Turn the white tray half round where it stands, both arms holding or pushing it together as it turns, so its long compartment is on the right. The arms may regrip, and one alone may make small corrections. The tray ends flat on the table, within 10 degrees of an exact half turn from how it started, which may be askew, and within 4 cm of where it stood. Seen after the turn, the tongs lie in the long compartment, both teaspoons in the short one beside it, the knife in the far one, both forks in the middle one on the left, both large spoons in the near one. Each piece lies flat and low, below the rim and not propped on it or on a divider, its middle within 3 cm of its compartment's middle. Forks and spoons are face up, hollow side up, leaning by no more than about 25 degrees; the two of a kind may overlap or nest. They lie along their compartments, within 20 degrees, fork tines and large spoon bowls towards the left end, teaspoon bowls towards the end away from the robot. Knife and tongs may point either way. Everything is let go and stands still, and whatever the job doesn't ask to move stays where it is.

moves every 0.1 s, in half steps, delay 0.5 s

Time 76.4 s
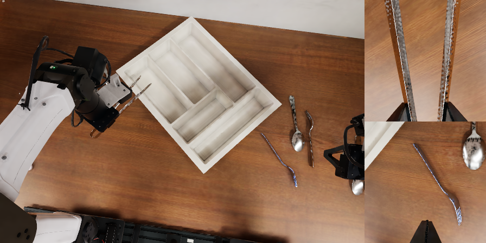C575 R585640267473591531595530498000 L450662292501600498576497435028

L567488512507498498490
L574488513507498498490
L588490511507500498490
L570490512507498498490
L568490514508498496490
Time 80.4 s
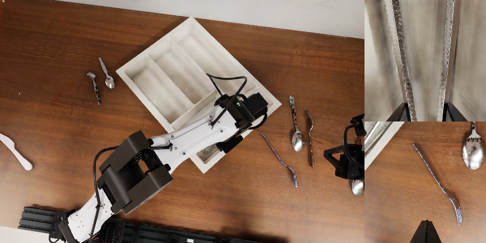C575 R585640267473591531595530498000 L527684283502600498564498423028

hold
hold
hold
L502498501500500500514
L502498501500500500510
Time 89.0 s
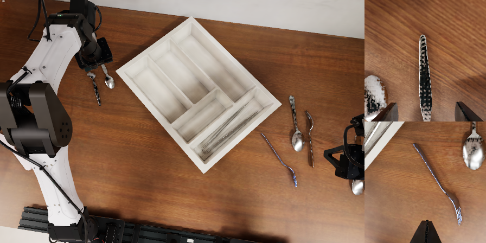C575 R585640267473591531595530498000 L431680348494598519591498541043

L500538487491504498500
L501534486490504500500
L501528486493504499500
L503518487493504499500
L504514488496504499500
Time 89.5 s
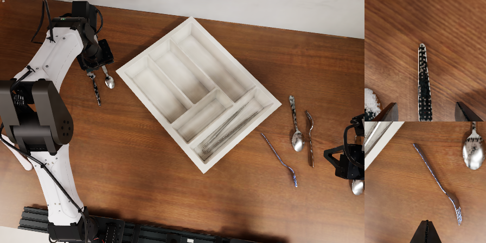C575 R585640267473591531595530498000 L431683349494598520591497541043

L503514487493504499500
L503514487493504499500
L504512488496504499500
L503512490
L502510491
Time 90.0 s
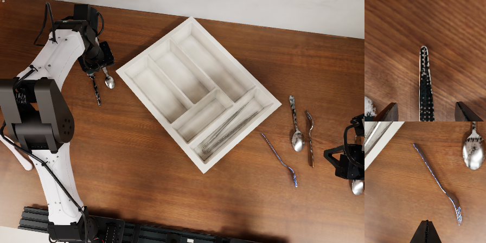C575 R585640267473591531595530498000 L431686349494598519591498541043

hold
hold
hold
hold
hold
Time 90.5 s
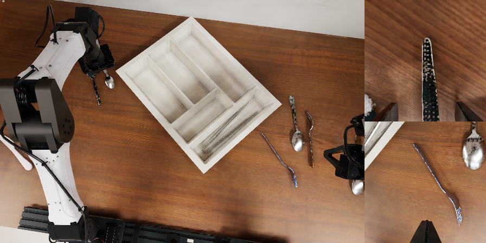C575 R585640267473591531595530498000 L431688347494598516592499540043

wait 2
L504498495
L506498489
L507498485
L507498485
L507500485
L506500487
L507500488
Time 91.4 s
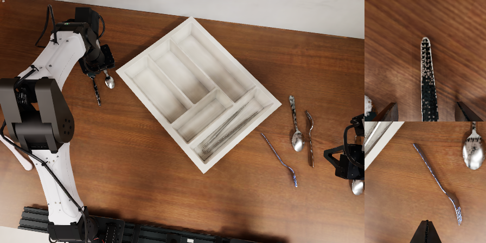C575 R585640267473591531595530498000 L431688347494598517592499539043

L507500488
L507500488
L504498488
L503498492
L502498497
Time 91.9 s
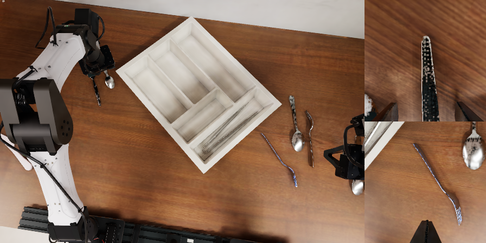C575 R585640267472591531595530498000 L431688347494598518592498539043

hold
hold
R489500504504496501540 L503498500498500499460
R477498510510494503540 L501498498498500499460
R462498513519490505538 L503498505501500498480
R448496520527486508515 L502498507503500500490
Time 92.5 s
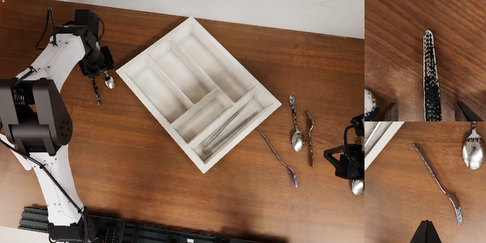C575 R585640267472591531595530498000 L431688346494598518592498539043

R439494523530482511507 L503498505503502500490
R437494524531480512500 L503498502500502500490
R441494522528482512500 L500470510506502499490
R444494519526482513500 L497440520513500500490
R448494517521484512500 L495416529518500499490
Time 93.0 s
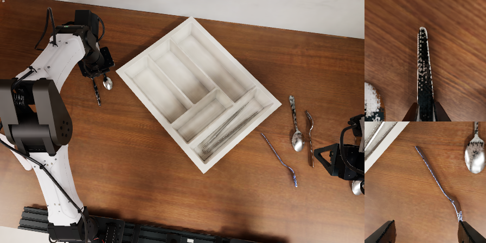C575 R582640268472589536596529502053 L430688345493598516592500540011

R445494518524484511500 L489390527518500497490
R441494520528482512500 L480368525519498495490
R437492519530482514500 L489368514516494490490
R435492517529480515500 L492380501512490484490
R436492516525482517500 L508400483506486477490
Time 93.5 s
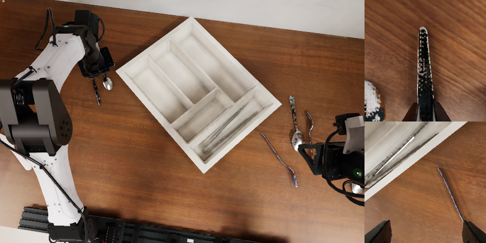C575 R573640271466581548594530516053 L431687344495599515592499540011

R440494514522484517500 L525414471502482471490
R448496510518486516500 L527422478506484474490
R455496505513488516500 L530430478504484475490
R459496506512490514500 L532444469500486477490
R461496507513490513500 L534456463496486476490
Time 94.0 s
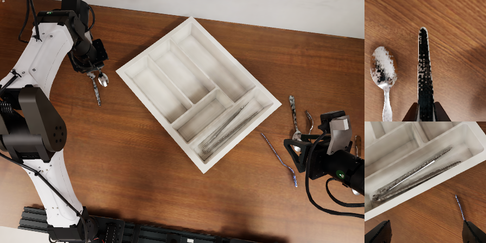C575 R564639276459570559591526532053 L432672339502599511590493542011

R459496506513490513500 L537458463496486476490
R461498504513488513500 L537456463495486478490
R460498502512488514500 L541454461495486478490
R460498502510488513500 L544456464495488478490
R459498503511488512500 L545456462493488477490
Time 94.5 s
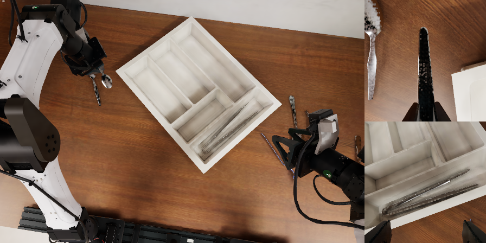C575 R558638279452561563587525542053 L439664332518598507584481551011

R457498506514488511500 L555452460491486473490
R452500505514486514500 L563448456490484471490
R455502502512488514500 L562446460491484473490
R453502501512486514500 L568444462490484471490
R452500503513486516500 L570442464486484469490
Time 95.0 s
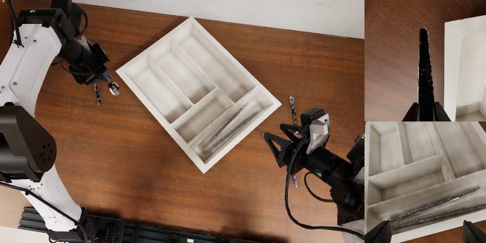C575 R553637281447553567584522549053 L447661323531595500576475560011

R456500501512486514500 L566446465488486470490
R454504500509486515500 L569446468486486469490
R453504501510486513500 L575444467484484469490
R454508500508486512500 L569446471484486472490
R457512499506486512500 L572444470482486471490
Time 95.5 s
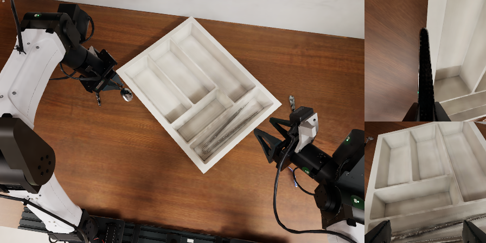C575 R546636284442541570580515558053 L459654314547588493566470569011

R458516502506484512500 L575442470481486469490
R460518502503486512500 L570444474480486471490
R458520502503486512500 L574442474478488470490
R456518504506486512500 L576440476478488470491
R460520502504486511500 L571442478480488471490
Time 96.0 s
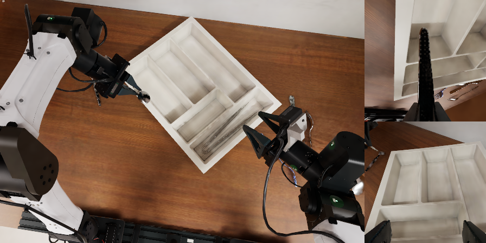C575 R539634287436529571575508565053 L473648308562577487555469577011

R460522502501486511500 L573442479477488471490
R459520503504486511500 L576438479475488470490
R460520502503486510500 L570440479477490471490
R460526502501486508500 L573438479474490472490
R461522504504486508500 L575436480471490472490
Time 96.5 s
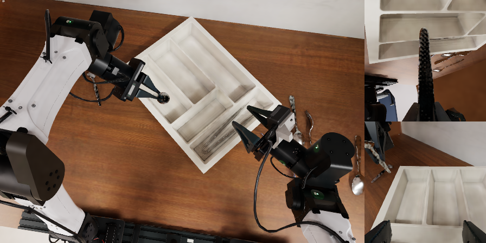C575 R533633289429518569570501572053 L488642302574563479546475585011

R461522504504486508500 L569438478470492474490
R464526507497490508500 L566438475467494477490
R465524508492492507500 L559440478471494479490
R471518510493494505500 L552442480474496482490
R481510511495498503500 L531452481479496488491
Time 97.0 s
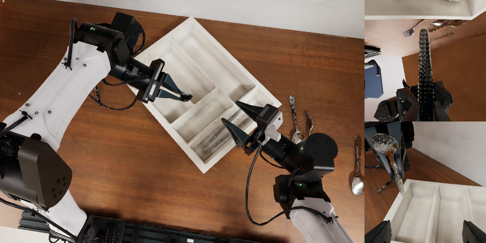C575 R526632292424507565564493576053 L503636300584547475538480590011

R481504518 L510460487485496493491
R476500524 L499468492492498494491
R476500530 L498470496499498494491
R484498526 L498472496502500494491
R489496524 L497472498505500494491
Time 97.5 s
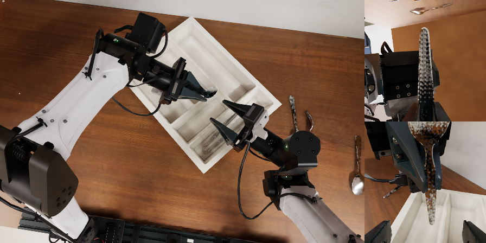C575 R520635293420505560559495580053 L516630297590533470534490593011

R486492524 L497476498505500494491
R483494525 L498484499
R483494525 L499494502
R484496526
R488496521 L499504502
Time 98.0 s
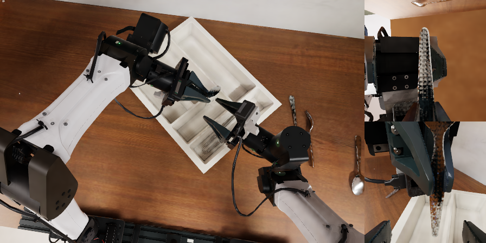C575 R516636295420506559559496581053 L516628296590531470533495594011

R491494518 L500504500
R496494515 L500504500
R496494515 L500504500
R494494513
R496494515
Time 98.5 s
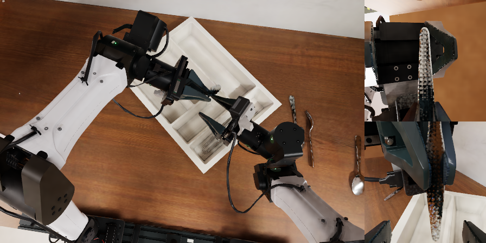C575 R514636297420506559559495581053 L516625295591530470533492594011

R497496510
R498498506
hold
hold
hold
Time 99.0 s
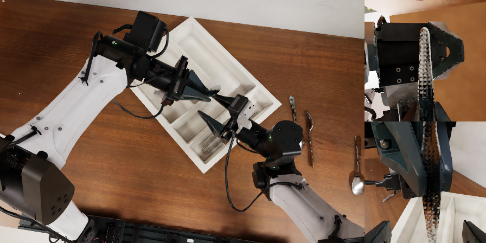C575 R513636298420505560560495580053 L516626295591530470533492594011

hold
hold
R500500500502500501460
R500500500502500501460
R501504498500500500467
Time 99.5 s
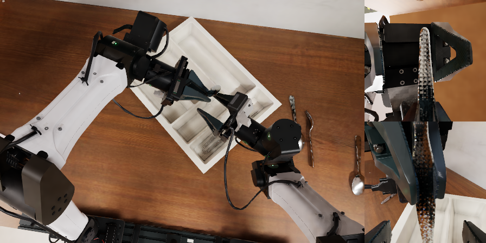C575 R513636299420505560560496580053 L516626295591530470533492594011

R501504498498500499486
R501502498498500499491
R501502498500500500492
R501502498500500500492
hold
hold
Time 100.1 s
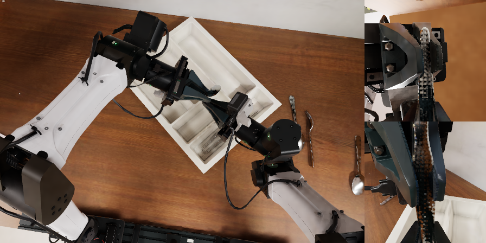C575 R513635299420504560560495580009 L516626295591530470533492594011

hold
hold
L500502500500500500530
L500502500500500500530
L500502500500500500521
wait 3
L488496506
L474492510
R513504487490504500492 L459484519506500502500
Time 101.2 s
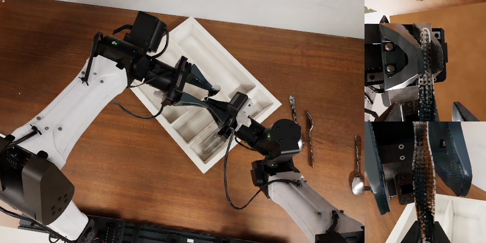C575 R513636299420504560560495580009 L516626295591530470533492594039

R526504480483510499492 L453474534517502501500
R523506477474518500492 L449482536529504505500
R523496487474526500492 L444498535537506511500
R515506497467532499492 L440514531542508518500
R509514502464534500492 L435524530544510522500
R501514506464534500492 L433534526543512526500
R501508511466536501492 L431540522540512530500
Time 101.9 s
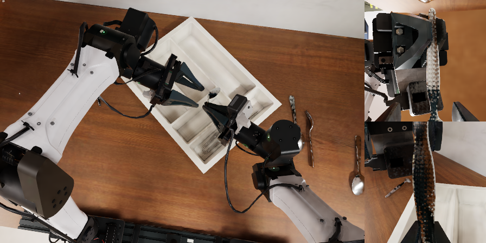C575 R514639296422511561562504578009 L508623296589533469533498594039

R502498517469538501492 L431542519539514531500
R501484524472538500492 L429542515536514531500
R500480526473538502492 L429538512535516533500
R499480527473538502492 L428538507534516535500
R497484526472538503492 L426536503531516535500
